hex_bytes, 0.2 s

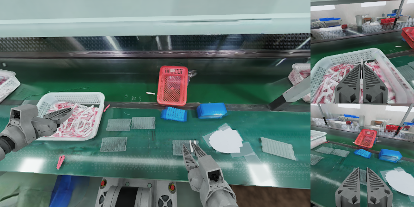R 117 531 115, -13 62 77, 97 -8 23, 26. L -436 506 284, 14 60 79, 97 7 -23, 6. Camera 611, -4 85 53, 100 4 0

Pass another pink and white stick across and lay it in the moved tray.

8FA6BA7FF90588C64BC5F8A895A70E6C88B79E1FFF
